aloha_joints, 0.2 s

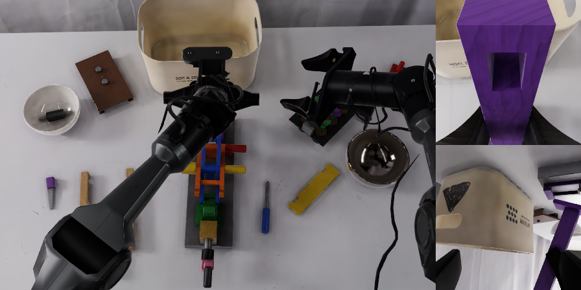R joints -11 123 -96 63 55 81, 524 -172 164, 46 69 -56, -86 50 -9, 84. L joints -41 134 -126 26 53 -45, 521 -11 152, 65 -4 -76, -6 -100 0, 26. Camera -3 -4 968, 45 -1 -89, -3 -100 0
[-0.721, 2.335, -2.203, 0.461, 0.929, -0.787, 0.26, -0.194, 2.142, -1.672, 1.108, 0.955, 1.409, 0.84]

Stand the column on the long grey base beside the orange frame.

[-0.709, 2.395, -2.295, 0.411, 0.989, -0.736, 0.00, -0.198, 2.140, -1.669, 1.110, 0.949, 1.407, 0.85]
